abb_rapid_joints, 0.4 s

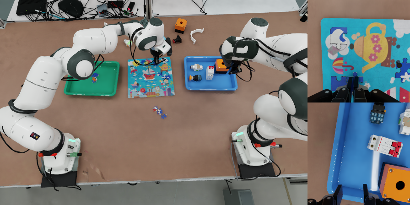R joints -36 -24 52 -157 30 137 -107, 370 -449 152, 0 0 -100, 99 14 0, 36. L joints -31 64 -26 -62 28 121 29, 540 -25 23, 0 0 -100, -100 -5 0, 6. Camera -233 9 1076, 41 0 -91, -4 -100 -1
T_ROB_R: MoveAbsJ [-36.4,-24.1,52.1,-157.1,29.7,137.4,-107.1], vmax, fine, tool0;
T_ROB_R: g_MoveTo 36.0;
T_ROB_L: MoveAbsJ [-30.8,64.3,-26.2,-61.8,28.2,120.9,29.5], vmax, fine, tool0;
T_ROB_L: g_MoveTo 6.0;

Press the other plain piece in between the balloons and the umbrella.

T_ROB_R: g_MoveTo 36.3;
T_ROB_L: MoveAbsJ [-30.7,64.5,-26.0,-62.4,28.5,121.4,29.1], vmax, fine, tool0;
T_ROB_L: g_MoveTo 5.6;
